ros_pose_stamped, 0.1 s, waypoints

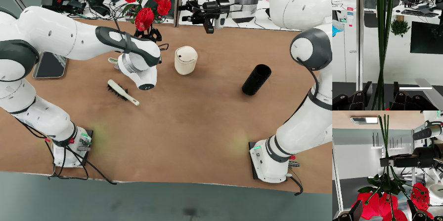R 525 -8 443, -25 97 0, -97 -25 2, 75. L 493 152 385, 99 11 4, -11 99 -7, 36. Camera -289 14 1030, 45 2 -89, 7 -100 1
right_pose: {position: {x: 0.5246, y: -0.0085, z: 0.4431}, orientation: {x: -0.555, y: 0.438, z: 0.564, w: 0.426}}
right_gripper: {position: 0.0754}
left_pose: {position: {x: 0.4934, y: 0.1517, z: 0.3845}, orientation: {x: -0.062, y: 0.691, z: 0.016, w: 0.720}}
left_gripper: {position: 0.0363}

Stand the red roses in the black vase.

right_pose: {position: {x: 0.5255, y: -0.0074, z: 0.4426}, orientation: {x: -0.557, y: 0.439, z: 0.564, w: 0.423}}
right_gripper: {position: 0.0748}
left_pose: {position: {x: 0.5043, y: 0.1104, z: 0.3725}, orientation: {x: -0.036, y: 0.708, z: 0.018, w: 0.705}}
left_gripper: {position: 0.0000}
